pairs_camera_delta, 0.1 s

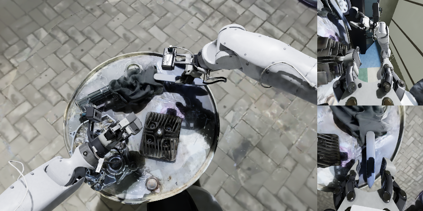R 74 -114 752, -50 17 85, 15 -95 28, 59. L -71 40 609, 78 -62 10, -9 -27 -96, 57. Camera 765, -1 -29 -96

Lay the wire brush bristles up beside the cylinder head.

R: position x=+0 y=+8 z=+27 rotation rx=-0.8 ry=+0.1 rz=-1.3 grip=-3 | L: grip=+1
